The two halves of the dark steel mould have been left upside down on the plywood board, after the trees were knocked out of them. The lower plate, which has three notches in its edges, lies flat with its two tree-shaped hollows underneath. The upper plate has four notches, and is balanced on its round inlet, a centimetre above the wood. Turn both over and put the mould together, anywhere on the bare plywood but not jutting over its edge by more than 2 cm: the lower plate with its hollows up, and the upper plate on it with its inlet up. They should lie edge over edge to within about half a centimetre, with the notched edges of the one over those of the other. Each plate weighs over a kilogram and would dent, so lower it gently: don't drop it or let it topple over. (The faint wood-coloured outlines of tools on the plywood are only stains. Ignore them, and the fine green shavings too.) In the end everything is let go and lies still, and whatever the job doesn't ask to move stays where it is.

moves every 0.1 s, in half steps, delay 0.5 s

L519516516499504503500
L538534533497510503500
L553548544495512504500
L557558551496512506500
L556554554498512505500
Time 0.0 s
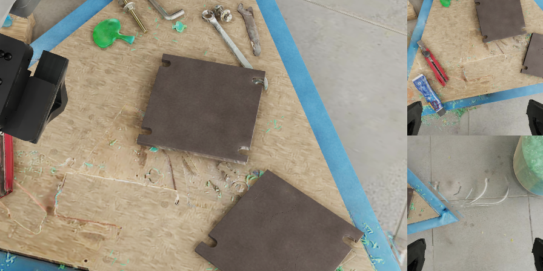C561 R583614267523587544589500454090 L457620327518590540592499460090

L554550554500510506500
L553550555500510506500
L552550553500512506500
L552550553500512504500
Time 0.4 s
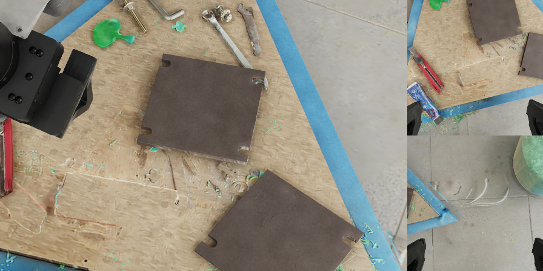C561 R583614267523587544589500454090 L463625332519591536589499454090

L554548554501514504500
L557544556501514504500
L560538557503516503500
L560538559503516503500
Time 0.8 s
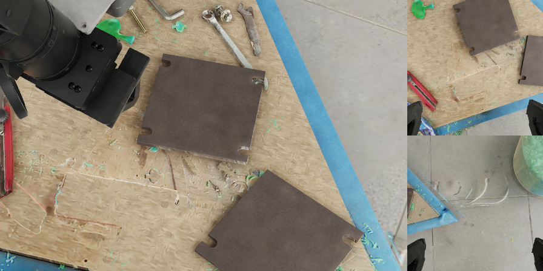C561 R583614267523587544589500454090 L472634339519593532585500448090

L560540557503518503500
L558544553501518504500
L557546551501518504500
L557548549501518504500
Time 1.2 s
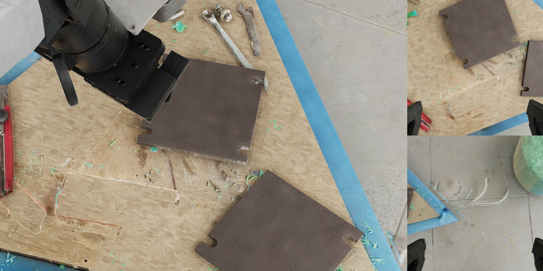C561 R583614267523587544589500454090 L480644346519594527582500442090

L559548549501520504500
L558550547499520503500
L558552547499520503500
L557556543497520503500
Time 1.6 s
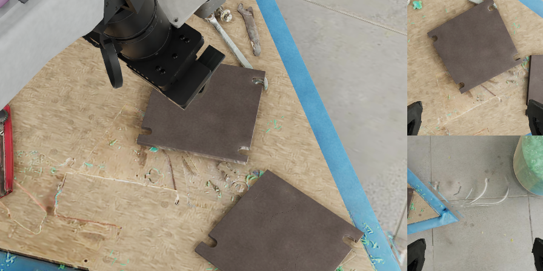C561 R583614267523587544589500454090 L489653355520595524577501436090

L555560539497520503500
L556562535494520502500
L550560526494520502500
L537546514494516502500
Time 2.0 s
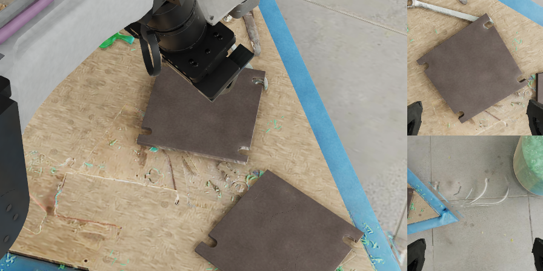C561 R583614267523587544589500454090 L498662363520596522571502429090

L527542503493514503500
L522536501492512501500
L520536501492512501500
L516540496492510501500
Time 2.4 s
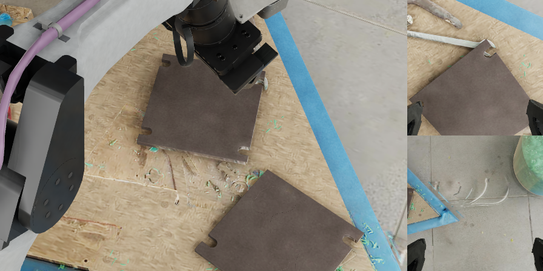C561 R583614267523587544589500454090 L506671371520596521565503424090

L514536493493510503500
L514530493492510501500
L515526494494508500500
L514524493494508500500
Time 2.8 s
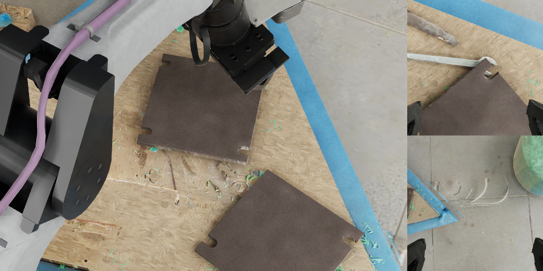C561 R583614267523587544589500454090 L510677375521596519561503420090

L512526491492508501500
L514526493494508500500
L512522491494506500500
L508516486493506503500
